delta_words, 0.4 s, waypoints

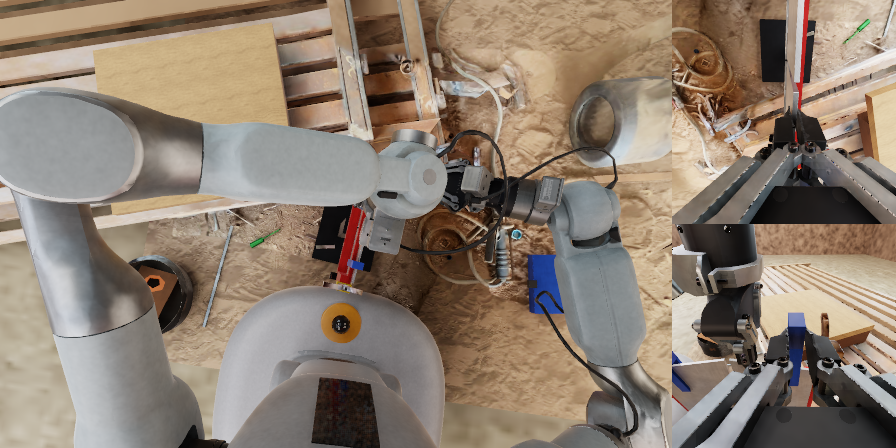R 116 700 145, -95 20 24, 24 -1 97, 14. L 70 787 97, -5 100 1, -97 -6 23, 4. Camera 1233, 0 100 8, 100 0 0

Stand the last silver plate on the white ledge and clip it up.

R left 6 up 3 away 1 tipaway 0 close 14 L left 2 down 1 tipaway 0 close 4
